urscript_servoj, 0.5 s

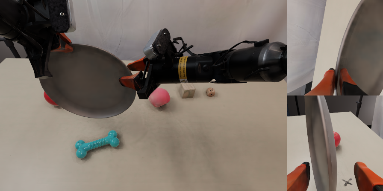R joints 28 96 -54 -73 -43 52, 324 23 235, 33 88 -34, 94 -34 4, 57. L joints -19 74 -67 8 46 55, 321 161 312, 67 -22 -71, -74 -16 -65, 3. Camera -16 -11 499, 70 -1 -71, 1 -100 2
servoj([0.4941, 1.6802, -0.9492, -1.2807, -0.7463, 0.8992]) # right
rq_move(109) # right
servoj([-0.3392, 1.2856, -1.1642, 0.1476, 0.8004, 0.9554]) # left
rq_move(246) # left

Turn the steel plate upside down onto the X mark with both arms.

servoj([0.5030, 1.7055, -0.9765, -1.2640, -0.7218, 0.8747]) # right
rq_move(255) # right
servoj([-0.3400, 1.2690, -1.1797, 0.1534, 0.7619, 0.9423]) # left
rq_move(255) # left
